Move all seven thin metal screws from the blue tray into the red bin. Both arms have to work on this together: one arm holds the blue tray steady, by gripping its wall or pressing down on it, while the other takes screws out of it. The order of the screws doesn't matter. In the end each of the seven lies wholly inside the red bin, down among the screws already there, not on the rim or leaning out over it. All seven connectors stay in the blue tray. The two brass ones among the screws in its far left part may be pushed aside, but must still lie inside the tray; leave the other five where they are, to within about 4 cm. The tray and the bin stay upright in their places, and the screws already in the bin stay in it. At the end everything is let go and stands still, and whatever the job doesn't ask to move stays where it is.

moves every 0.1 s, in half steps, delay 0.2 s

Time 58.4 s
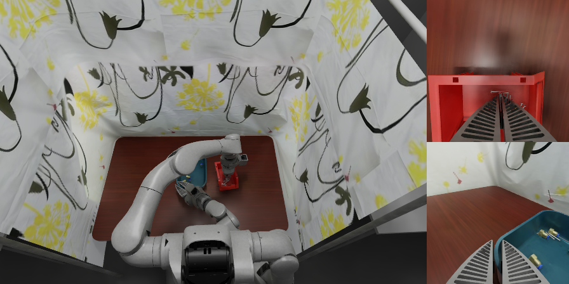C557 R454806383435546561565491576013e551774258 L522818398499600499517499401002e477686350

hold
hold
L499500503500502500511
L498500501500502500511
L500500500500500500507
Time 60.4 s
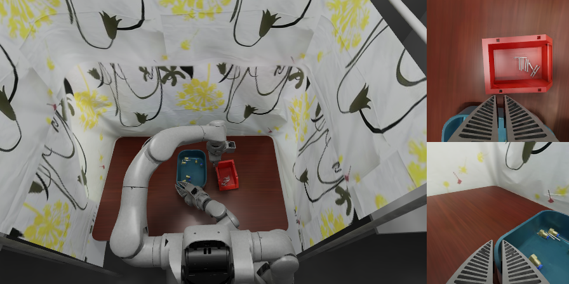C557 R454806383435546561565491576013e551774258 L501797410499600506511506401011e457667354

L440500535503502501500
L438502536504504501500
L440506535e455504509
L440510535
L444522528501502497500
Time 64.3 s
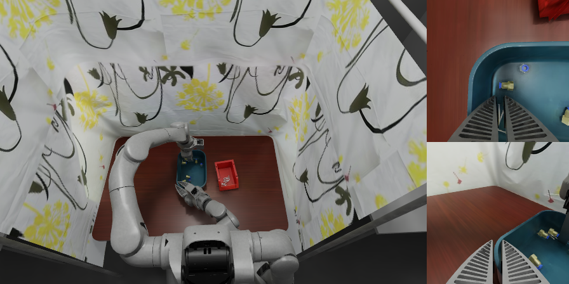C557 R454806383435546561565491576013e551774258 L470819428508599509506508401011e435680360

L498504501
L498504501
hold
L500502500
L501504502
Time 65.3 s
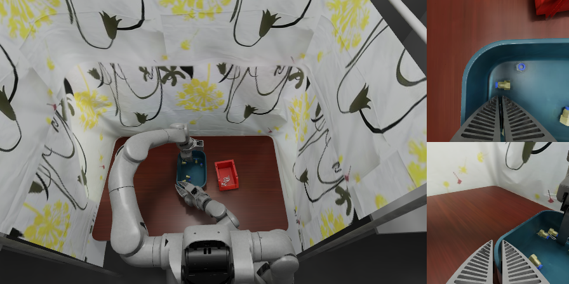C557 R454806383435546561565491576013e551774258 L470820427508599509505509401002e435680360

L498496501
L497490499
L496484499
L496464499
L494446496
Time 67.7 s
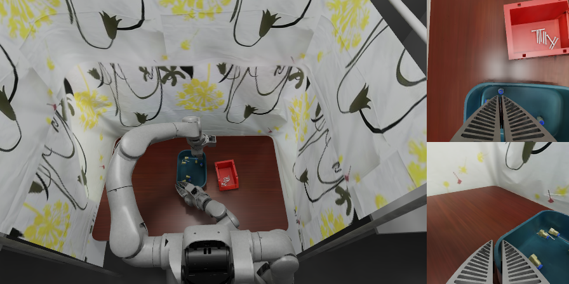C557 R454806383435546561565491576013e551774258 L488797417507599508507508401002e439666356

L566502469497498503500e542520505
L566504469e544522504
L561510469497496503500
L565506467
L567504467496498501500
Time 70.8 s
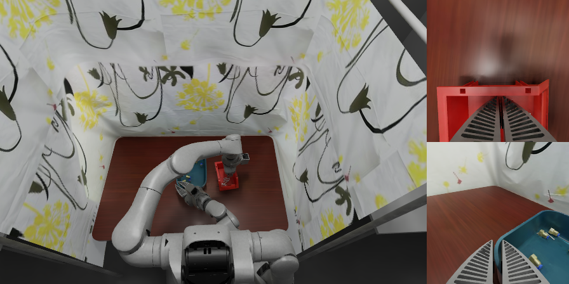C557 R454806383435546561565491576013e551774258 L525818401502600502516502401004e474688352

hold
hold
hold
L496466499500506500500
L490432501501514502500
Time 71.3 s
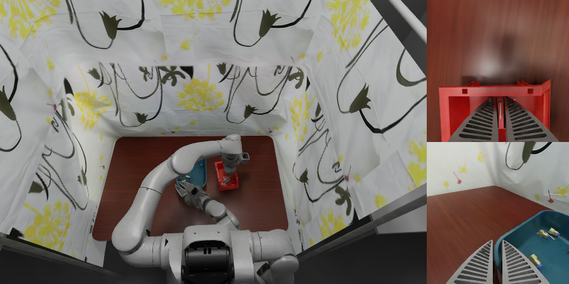C557 R454806383435546561565491576013e551774258 L525818401502600502516502401010e473686352

L469414521503518501500
L451416536504520501500
L438436540506516500500
L439452538506514500500e435458514
L436468535504512501500
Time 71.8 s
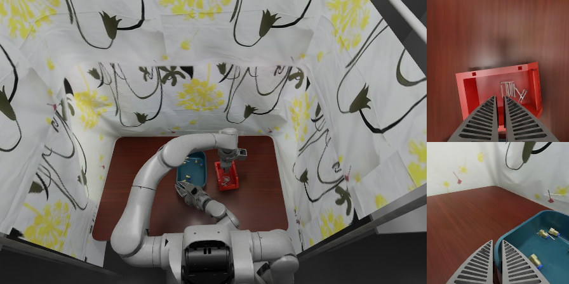C557 R454806383435546561565491576013e551774258 L517803403501600502501502400011e465675354

L439474531502512499500
L434482535502512499500
L436484535502510499500
L435488533503508501500
L436490535503510501500
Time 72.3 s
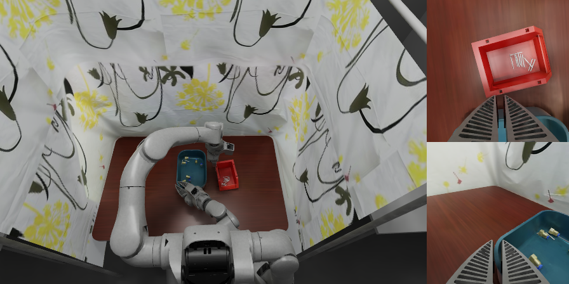C557 R454806383435546561565491576013e551774258 L501798410501600504489504401011e452668356

L436494535502510499500e447498505
L435498533502508499500e445502506
L436506528502508499500
L436512528502508499500
L438516528502508499500
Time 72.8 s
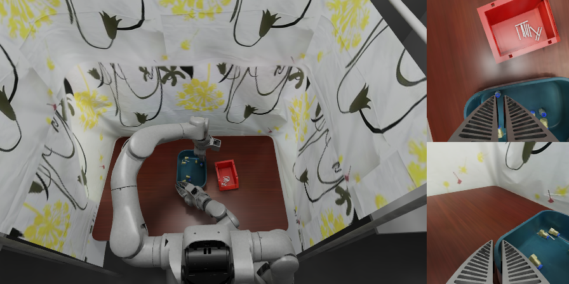C557 R454806383435546561565491576013e551774258 L485799418501600505481505402011e441668357

L440520529502508499500
L463512517
L473518513500504500500
L474526515
L471530514501502502500
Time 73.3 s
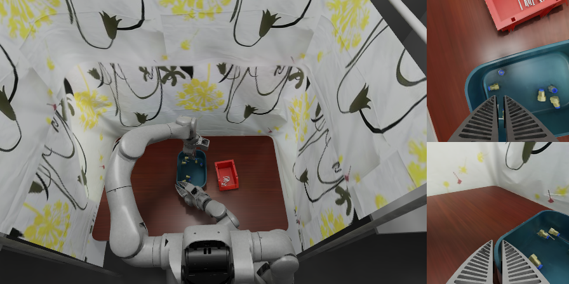C557 R454806383435546561565491576013e551774258 L473803422501600506475506403011e435670358

L480518511
L490516508e489516504
L492518509e489518504
L493520504
L494514506500500500500
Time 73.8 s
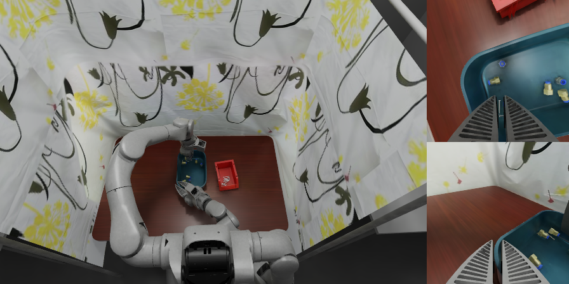C557 R454806383435546561565491576013e551774258 L470809424501600506473506404011e433674359

L496508508
L498508505
L498510505
L496510508
L496508508
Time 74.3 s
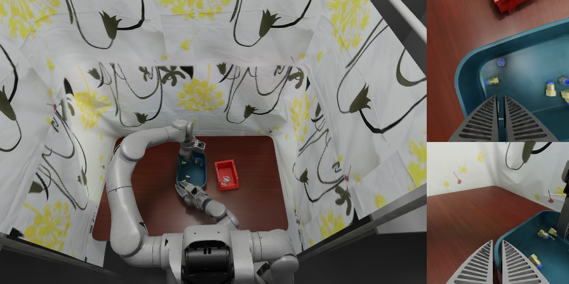C557 R454806383435546561565491576013e551774258 L469812424501600505473505404011e433677360

L496504506
L498500505
L498498505
L498498505
L498498505
L498498505
L499498503
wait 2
L499516503498502501500
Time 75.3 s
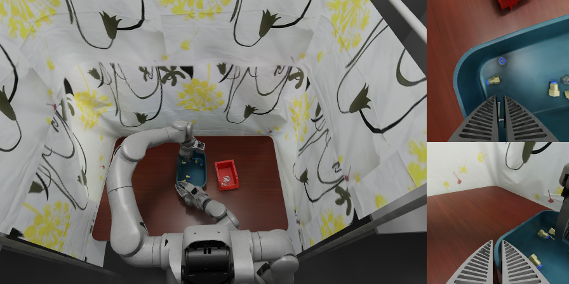C557 R454806383435546561565491576013e551774258 L468814425501600506473506404011e434679360

L498536505494502502500
L496534499494500500500
L497520497
L500500500500500500500
L500500500
L508498497
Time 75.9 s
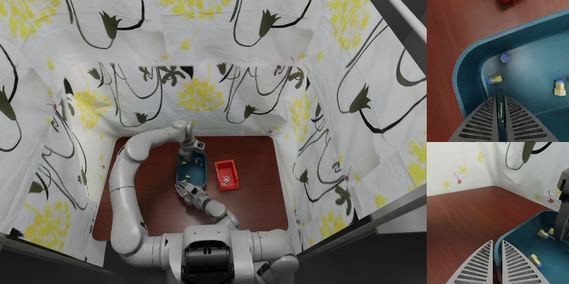C557 R454806383435546561565491576013e551774258 L468816426501600504472504404011e435681361

L507496496
L505496496
L504498499
L504498499
L504498499
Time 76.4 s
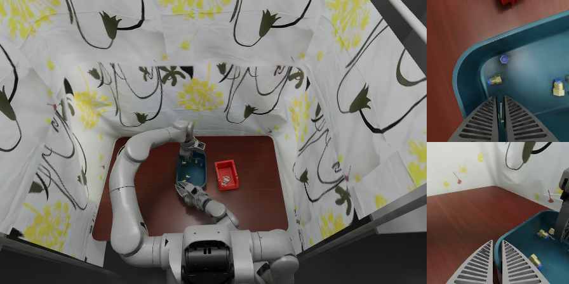C557 R454806383435546561565491576013e551774258 L468816426500600504472504404011e435680360

L504500494501496497500
L505502490505496496500
L499502492
L499502496
L500506500
L500510500
L500512500
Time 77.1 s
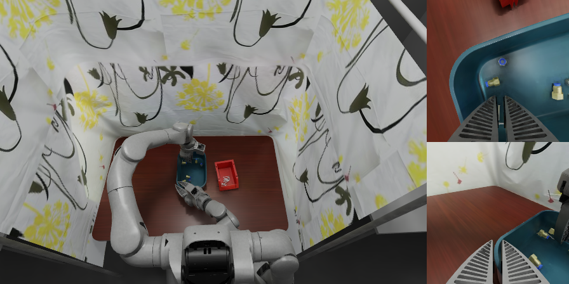C557 R454806383435546561565491576013e551774258 L469816425501600507473507404011e433679360

L500508500
L501504497
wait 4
L500504500
L497506499
L492506503
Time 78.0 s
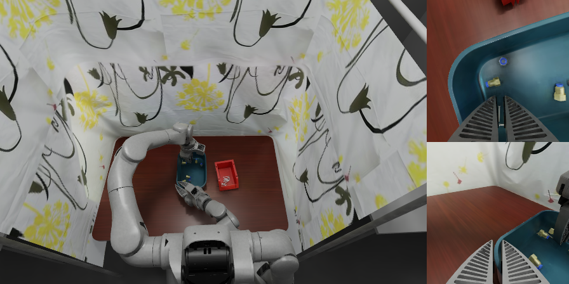C557 R454806383435546561565491576013e551774258 L469818424501600507474507404011e433680360

L489506504
L485508505
L485508505
L489506504
L493504504
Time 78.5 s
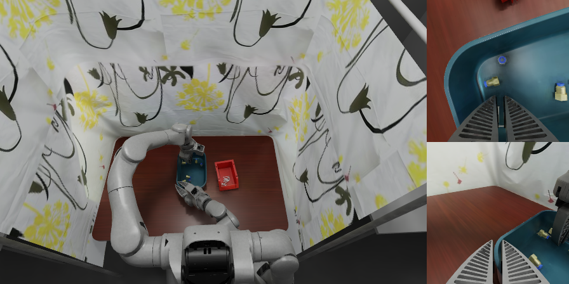C557 R454806383435546561565491576013e551774258 L468819425502600506474506404011e433681360

L493504504
L493504504
L493504504
L493504504
L492504503500500500495
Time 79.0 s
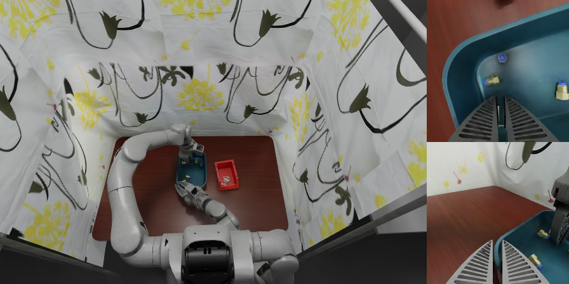C557 R454806383435546561565491576013e551774258 L467820425502600506474506404011e433682361

L492504503501500502495
L495504504501500502495
L495500510
L495500510
L494496506
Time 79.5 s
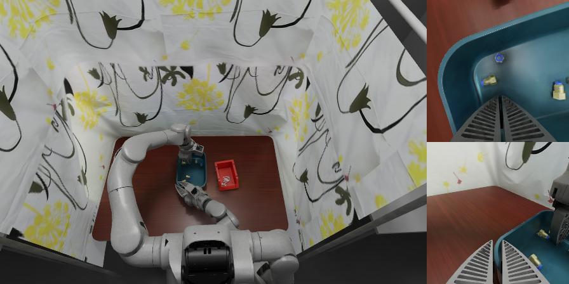C557 R454806383435546561565491576013e551774258 L467820424502600505474505404000e432682361

L493496504
L492498503
L492490503
L492484503
L492464503
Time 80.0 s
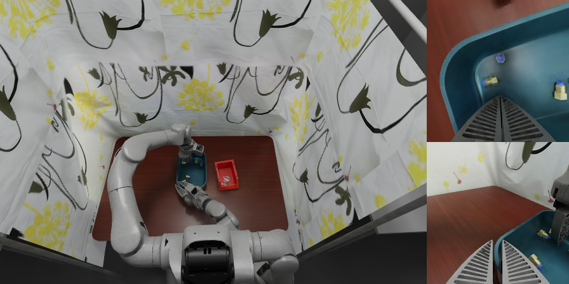C557 R454806383435546561565491576013e551774258 L467819424502600505473506404000e432681360

L494448500
L512420492
L531402481
L524432490e489462487
L504472501e488490496
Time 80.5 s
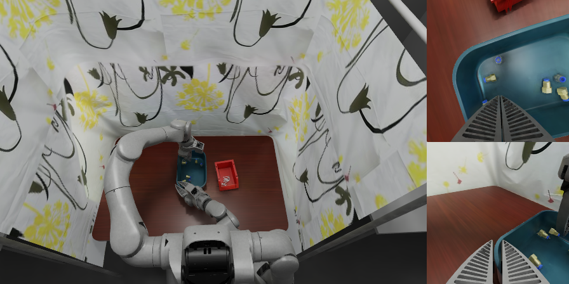C557 R454806383435546561565491576013e551774258 L470805421501600505473505404000e430674359

L492498501
L496500499
hold
hold
hold
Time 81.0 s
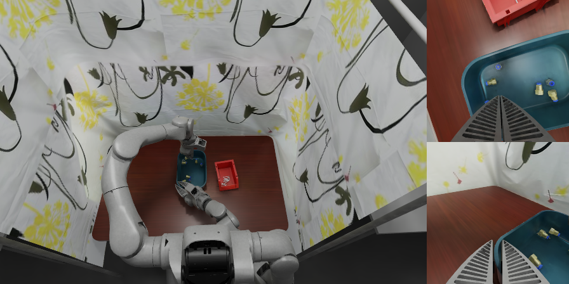C557 R454806383435546561565491576013e551774258 L470802421501600506474506404000e429671357

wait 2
L485516501498498501509
L473530501496496501509
L466536501494496502518
L471532501494498502513
L477528501496498501507
L485520499
L487516500498498501510
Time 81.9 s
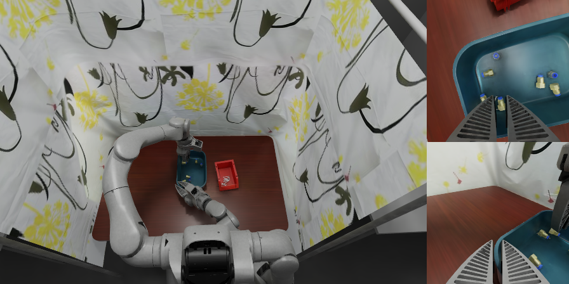C557 R454806383435546561565491576013e551774258 L464809422500600502476502403018e429675359

L486514503498498501510
L485514501498500501506
L489512499
L491510499498500501500
L490510501
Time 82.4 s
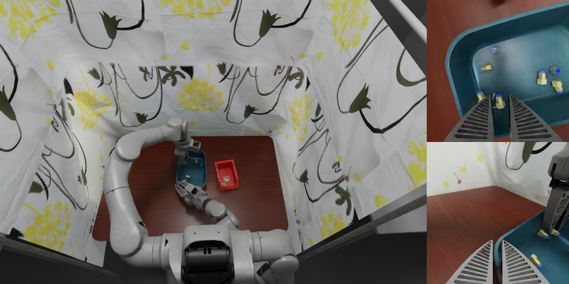C557 R454806383435546561565491576013e551774258 L462812422500600501477501403027e429677359

L490512501498498501500
L492510501
L496506499
hold
hold
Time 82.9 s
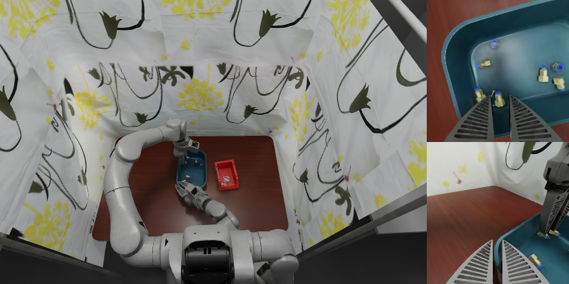C557 R454806383435546561565491576013e551774258 L460813422499600500478500402027e429679360

hold
L497508499
L498514501
L500518500
L500518500
L500516500
L499516503
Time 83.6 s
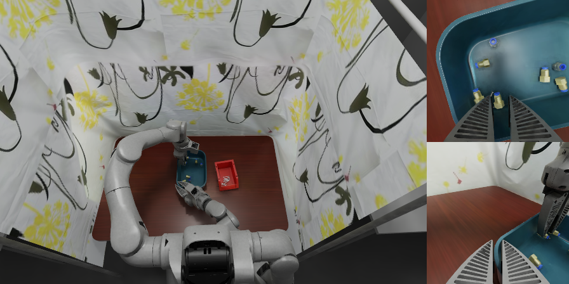C557 R454806383435546561565491576013e551774258 L460816421499600500478499402027e429680360

L499510503500502500495
L500504500500502500495
L500500500500500500495
L498500501500500500495
L500500500500500500495
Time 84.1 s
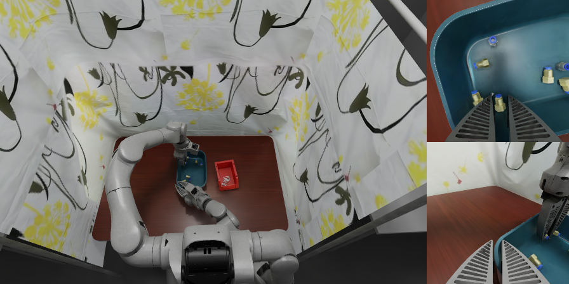C557 R454806383435546561565491576013e551774258 L460818422499600500478500403022e430682360

L500500500500500500495
L500500500500500500495
L500500500500500500495
L504500494500500500508
L509498489
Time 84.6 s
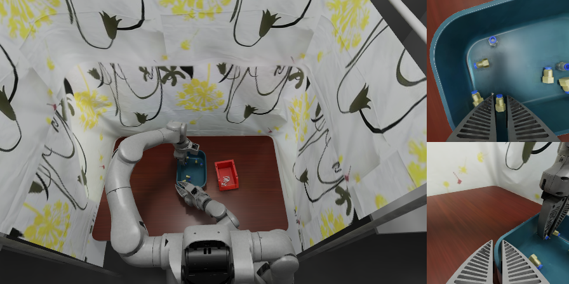C557 R454806383435546561565491576013e551774258 L460818422499600500478500403018e429682360

L518498477
L522498471
L524498471
L524500473
L517500482499500498514
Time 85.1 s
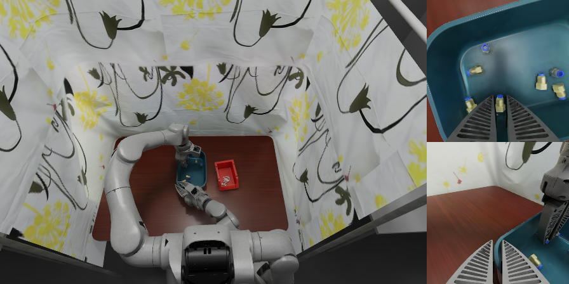C557 R454806383435546561565491576013e551774258 L463818417499600500477500403017e429680360

L509498490497500499511
L504496499500498500506
L504498501
L504498501
L504496501
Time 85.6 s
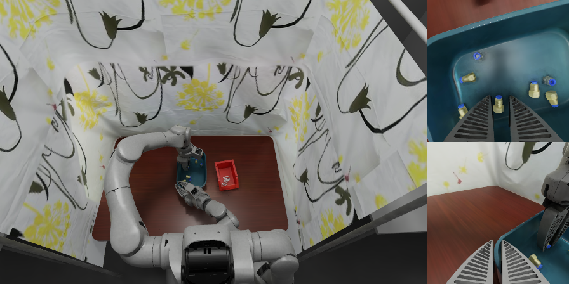C557 R454806383435546561565491576013e551774258 L464819415499600500477499403027e429679360

L504482501
L503466501
L499474509500508500500
L495488516500518500500
L492496526500528500495e497512503
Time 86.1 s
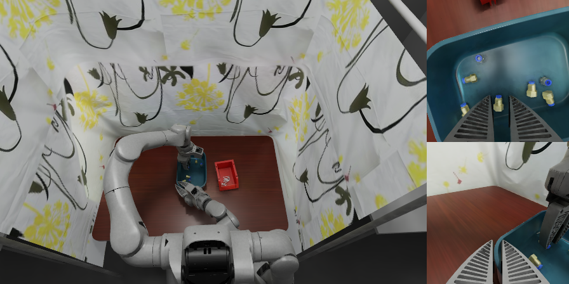C557 R454806383435546561565491576013e551774258 L465814415499600499476499403027e429678359

L494498525500528500495e499514504
L498504513500518500495
L496504512500516500495
L494504513500518500495
L494504513500516500495
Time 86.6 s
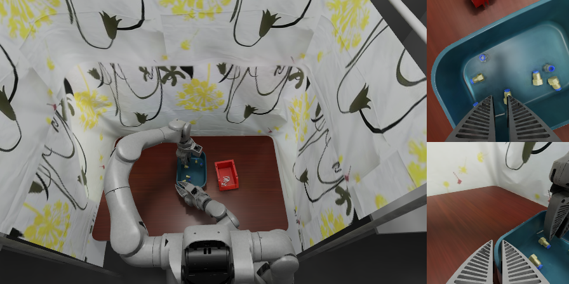C557 R454806383435546561565491576013e551774258 L465813420500600500458499409019e429679360

L495504510501514502495
L496504506501510502500
L496504506498510501500
L492504509498512501500
L494504508501512502500
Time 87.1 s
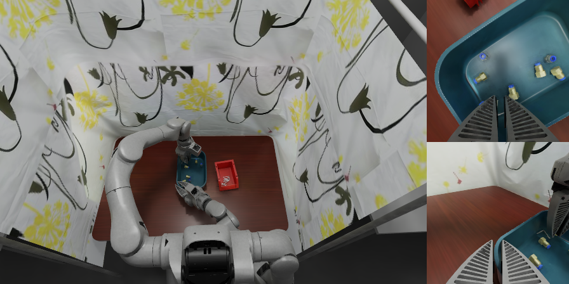C557 R454806383435546561565491576013e551774258 L464813423500600500448499415012e430680360

L497504503501506502500
L498504501
L496504499
L497504499
L497504499
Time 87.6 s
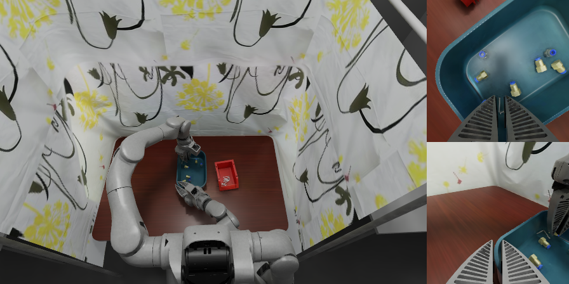C557 R454806383435546561565491576013e551774258 L464813424499600500444499417012e431682360

L497502499
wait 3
L497520499500504500500
L497540499
L499534498
L502520499
L503510501
L503506501
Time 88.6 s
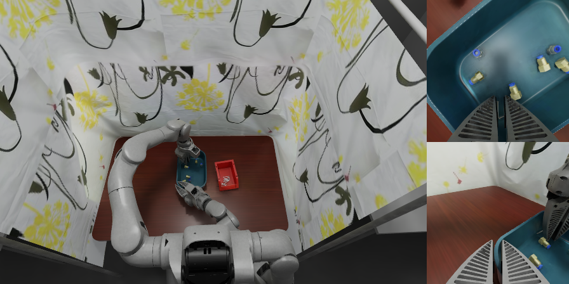C557 R454806383435546561565491576013e551774258 L463819424499600499443499418012e432685361

L501504502
hold
L501504502
L500506500
L498506501502500499495
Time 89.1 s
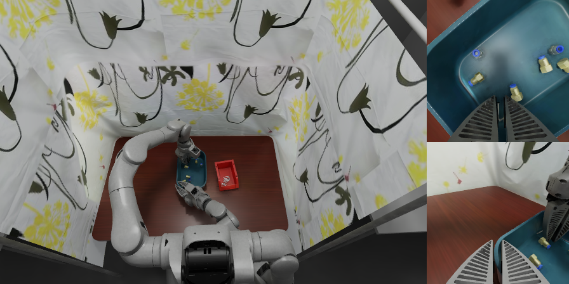C557 R454806383435546561565491576013e551774258 L463820424499600499442499418011e432686361

L499504503502500499495
L500504500500500500495
L497500499500500500496e509500501
hold
hold
L498494501500498500509
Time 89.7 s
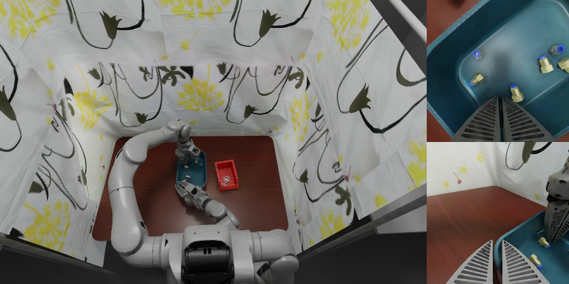C557 R454806383435546561565491576013e551774258 L464820424499600500442500419002e433685361

L498486501
L500464500
L503448501
L522420497
L541402490
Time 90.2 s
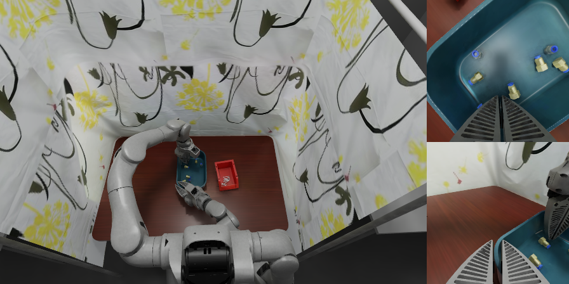C557 R454806383435546561565491576013e551774258 L463815423499600500442499419002e432681360

L532432495
L511472502
L504494501
L504496501
L504496499
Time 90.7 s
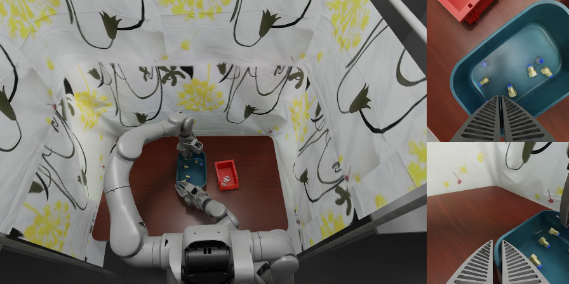C557 R454806383435546561565491576013e551774258 L467803421499600500442499418002e431673358

L504496501
L503496501
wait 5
L521486493500496500500
L540470486500492500500
L557474481500492500500
L564484476501490502500
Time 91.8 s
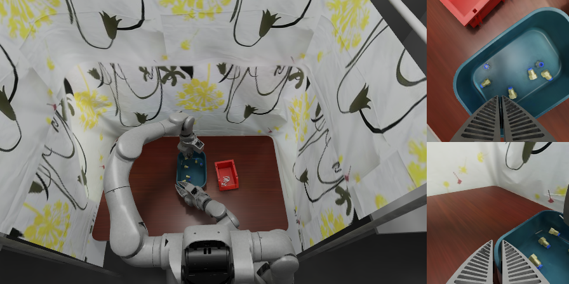C557 R454806383435546561565491576013e551774258 L471800420500600500445500416002e433672358

L569494472501488502500
L569496474501488502500
L568498475500488500500
L569502474500488500500
L567506473501488502500
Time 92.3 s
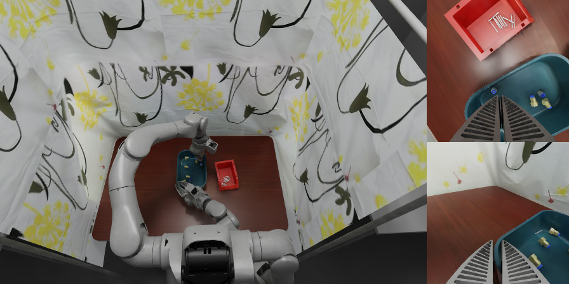C557 R454806383435546561565491576013e551774258 L488796415500600500455500411002e441669357

L569506474501488502500
L569504474500486500500
L569506474500486500500
L568506475499488503500
L569506472499488503500
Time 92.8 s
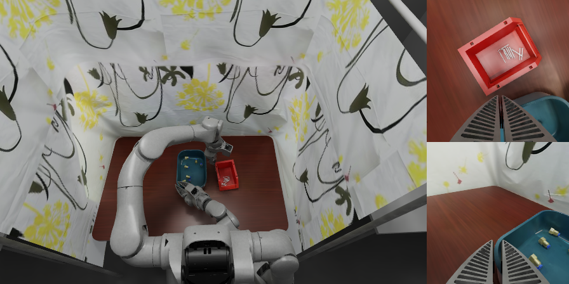C557 R454806383435546561565491576013e551774258 L505796408500600500466500406002e453671356

L571510472500486500500
L569514472500486500500
L550538479500484500500
L537558483500482500500
L517544488499488503500
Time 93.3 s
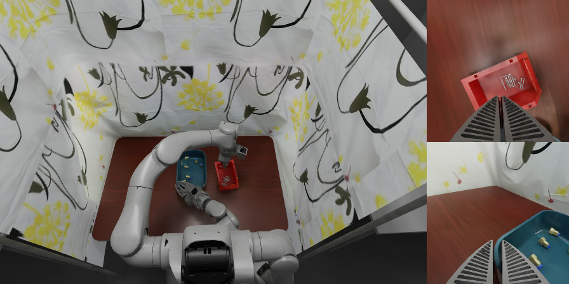C557 R454806383435546561565491576013e551774258 L521799403500600500479500402002e465676354

L508542491498492501500
L501546497500492500500e503542508
L499548496500490500500
L497536497498494501500
L497528499501496502500
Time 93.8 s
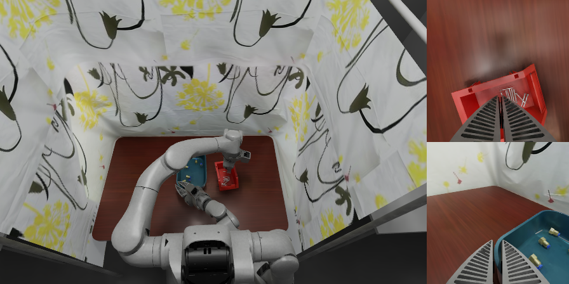C557 R454806383435546561565491576013e551774258 L524809401500600500488500401002e470684354

L500526500501496502500
L498526501
L496522501501496502500e497524503
L498518501e493520504
L496520495
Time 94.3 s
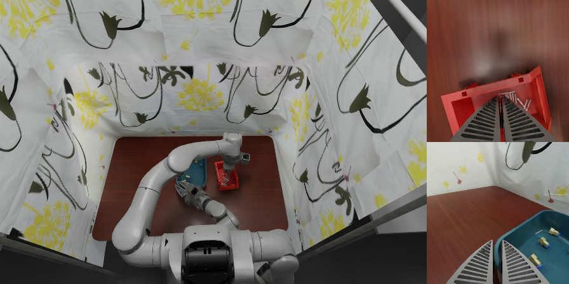C557 R454806383435546561565491576013e551774258 L524814402499600500492500400002e471689354

L498516501500498500500
L499514503
L499512503502498499500
L499508503
L498504501
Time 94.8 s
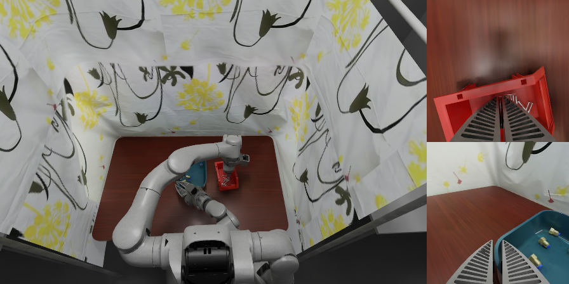C557 R454806383435546561565491576013e551774258 L524818401500600499494499400002e471692354

hold
hold
L500502500500500500514
L500502500500500500508
hold
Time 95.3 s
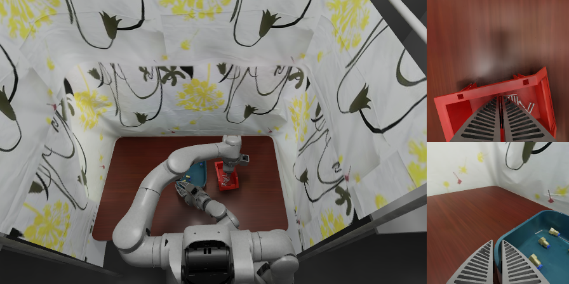C557 R454806383435546561565491576013e551774258 L524818401500600499495499400007e471693355

hold
hold
hold
L499466503
L497432503503502501500
L476408510503504501500
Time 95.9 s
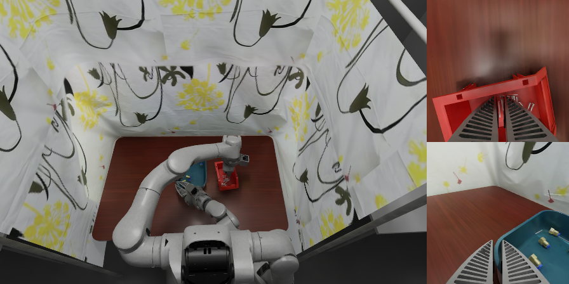C557 R454806383435546561565491576013e551774258 L524817401499600499494499400010e469690355

L456404515502504499500
L441426524
L434452524502502499500
L431476521
L427488521502502499500
